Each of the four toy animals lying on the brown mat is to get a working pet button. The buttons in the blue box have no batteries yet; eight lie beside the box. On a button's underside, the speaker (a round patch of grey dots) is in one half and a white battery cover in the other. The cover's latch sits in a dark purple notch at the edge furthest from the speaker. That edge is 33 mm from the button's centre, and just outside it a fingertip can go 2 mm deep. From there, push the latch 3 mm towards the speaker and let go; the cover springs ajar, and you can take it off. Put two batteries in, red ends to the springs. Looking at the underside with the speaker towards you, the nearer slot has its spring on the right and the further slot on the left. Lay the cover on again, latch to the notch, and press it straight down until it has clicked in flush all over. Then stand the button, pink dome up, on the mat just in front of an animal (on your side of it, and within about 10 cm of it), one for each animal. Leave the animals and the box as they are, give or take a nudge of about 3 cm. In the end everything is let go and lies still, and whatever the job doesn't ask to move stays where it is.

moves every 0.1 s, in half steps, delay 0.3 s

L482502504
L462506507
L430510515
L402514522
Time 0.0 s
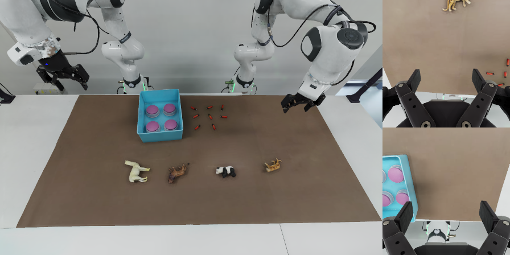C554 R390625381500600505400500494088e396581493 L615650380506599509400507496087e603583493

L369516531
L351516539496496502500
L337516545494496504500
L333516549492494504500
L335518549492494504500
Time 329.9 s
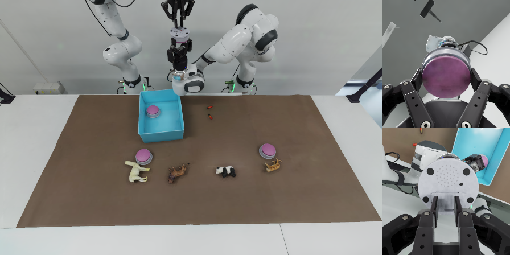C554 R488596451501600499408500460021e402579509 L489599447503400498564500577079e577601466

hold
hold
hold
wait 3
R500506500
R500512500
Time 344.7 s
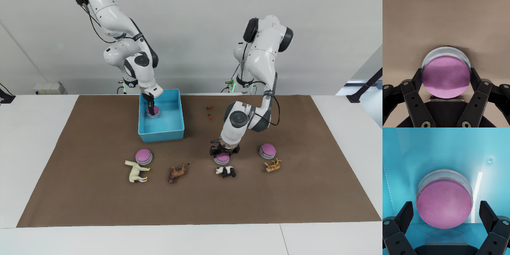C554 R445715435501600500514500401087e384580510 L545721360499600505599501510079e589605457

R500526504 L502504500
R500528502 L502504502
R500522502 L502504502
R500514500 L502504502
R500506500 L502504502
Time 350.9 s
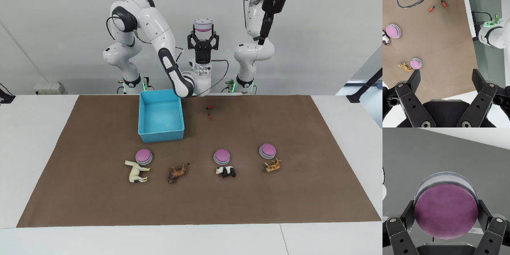C554 R515593457495402522401508514079e435595480 L575602440501600501529499596088e594585542

R517530460520496508490 L478472484
R515522472512498508490 L482484478
R516516480510498508490 L484490478
R514514484508498508490 L484490478
R514514484508498508490 L484488480
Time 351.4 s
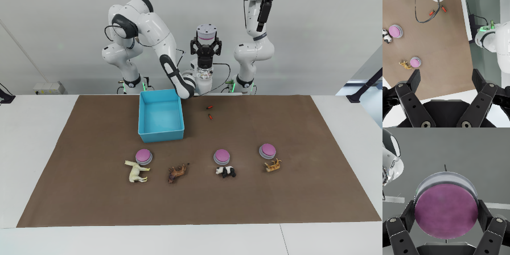C554 R518597450496400504400504506079e435597474 L572593445501600499526500597088e594584541

R510512484508500506490 L486488484
R506510488506500504490 L492492488
R504508494 L496494494
R502504498
hold
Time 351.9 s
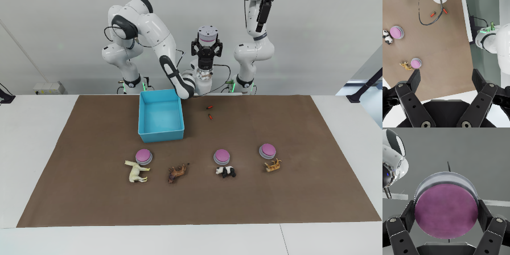C554 R520598448499400501400501506079e434597474 L570592442500600500525500597088e594584538

L500500504
L502502504
L502502504
L502504504
L502504504
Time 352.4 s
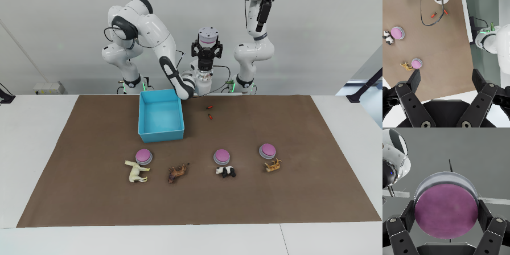C554 R520599448500400500400500506079e434598473 L570591441499600501525499597088e594583536

L502504504
L502504504
L502504504
L502504504
L502504504
L502504502
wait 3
L500498496
L500498496
L500498496
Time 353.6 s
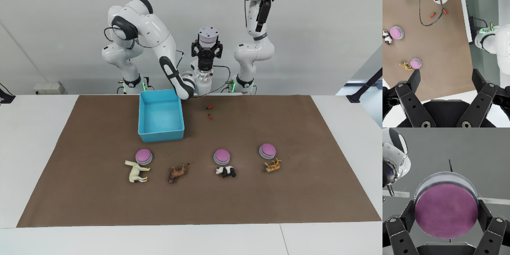C554 R520599448500400500400500506079e434598473 L570592442500600501525499597088e594583537

R500498502500518500490 L482498498
R500498502500536500490 L464498501
R500498504498570500490 L434500505502500498500
R500498508496596502490e496502494 L408500508
R500496510496612502490e494502492 L380498510506500496500
R498496508496618500490 L360494507508500498500
R498498506496602500490 L352492503510500498500
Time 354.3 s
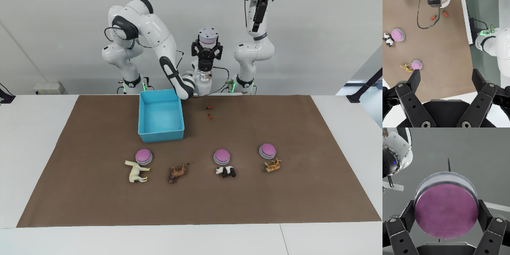C554 R520599447500400499403499525079e435598473 L565593443499600501525499597088e593583537

R500500506496586502490 L352490499510502500500e500480394
R500500506496556502490e490506480 L368490495512502500500e502482388
R500500506496532500490e487508474 L382488494512502502500
R500500506496516500490 L406494488510502500500
R500506500498510500490 L424498486508502498500
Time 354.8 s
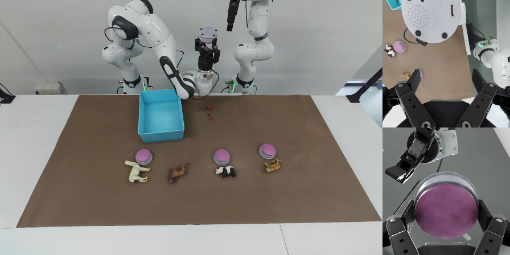C554 R520598447500400499437499578079e434598473 L540594447502600502524497597088e590583532

R502512500498506502490 L444504485
R504512502e489518462 L458510485
R504512502e487518460 L472512483
R500508494 L480514482
R500506490 L490510484
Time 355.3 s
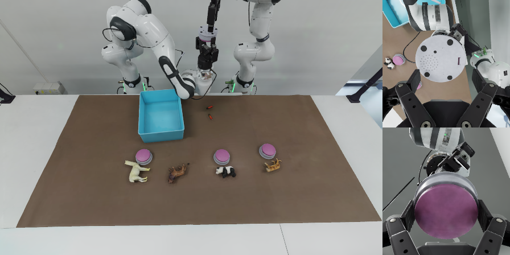C554 R520597448501400500444500583079e432598471 L522596449500600508524493597088e589581521

R504502498 L496506484
R506498506 L500504486
R504494510 L500502486
R502496508 L500502486
R502498504 L500500486
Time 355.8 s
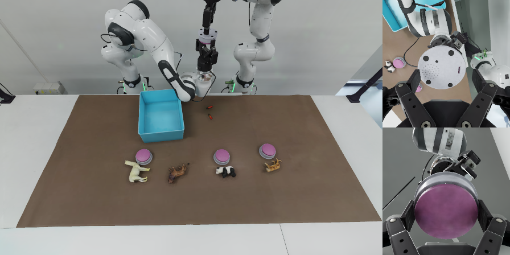C554 R520599447501400500445499584079e431600467 L519598448500600508525492597088e589581519

L500500488
L498498490
L498496492
L498494496
L498494498
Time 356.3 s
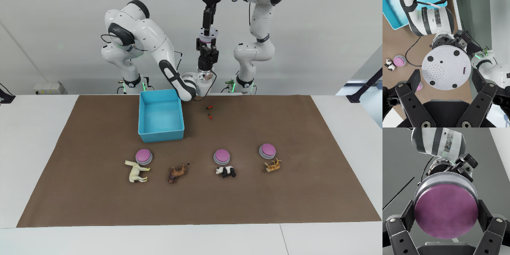C554 R520599448500400500445500584079e431600467 L520599447502600507525493597088e589581518

L500494502
L502496504
L504498504
L504500504
L504502504
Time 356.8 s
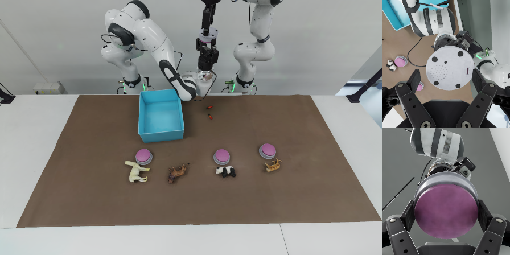C554 R520599448501400500445500584079e431600467 L519598446501600507525493597088e589581517

L504502502
hold
hold
hold
hold
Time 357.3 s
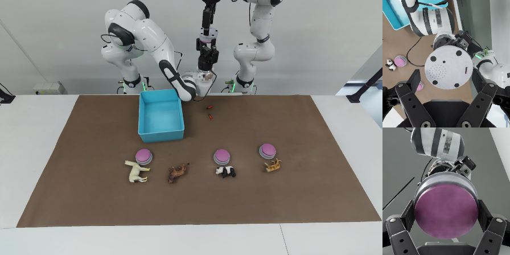C554 R520599448501400500445500584079e431600467 L519598446502600507525492597088e589581516

L502510500
L500518502
L500522502
L500526502500500502500
L500520502
L498514502
L500508504
L500506504496500504500
L500504504496500504500
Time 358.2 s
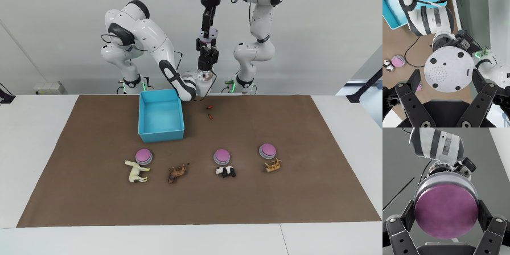C554 R520599448501400500445500584079e431600467 L519601446503600509524490596088e589581517

L500504504496500504500
L502504506
L502504506
L502502504500502504481
L500500502500502502481
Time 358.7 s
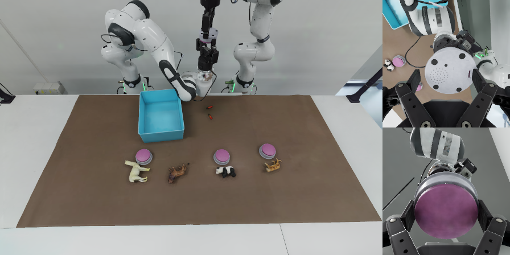C554 R520599448501400500445500584079e431600467 L519601446503600508524492597088e589581518

L500500500502502502483
L498502500
R498498498 L496502500502500500515
R498498498 L496500500502500500515
R498498498 L498486500502500500515
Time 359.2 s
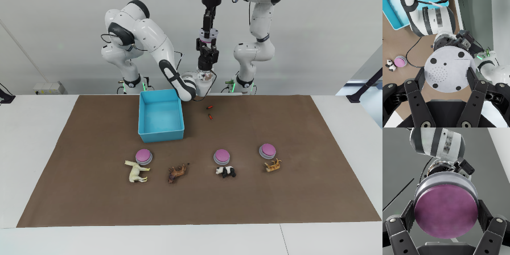C554 R520599448501400501445500583079e431600467 L520601446501600506525494597073e590581521

R498498496 L498468500
R498500496 L500452508498500502500
R498500496 L502442516494500502500
R498502496 L505440528490500502500
L509444536488498502500
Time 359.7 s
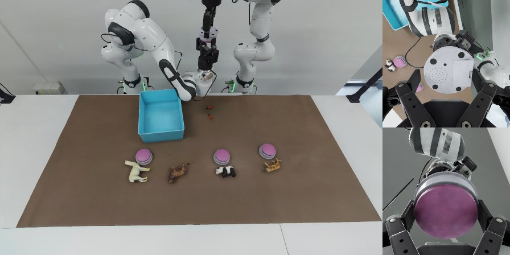C554 R520598448501400501445500583079e431600467 L520601447501600507525493597087e590581521

L509458532492476500479
L510470524494452500479
L508480514498412500480
L506488504500380500500
L506492500502362500500e490502500
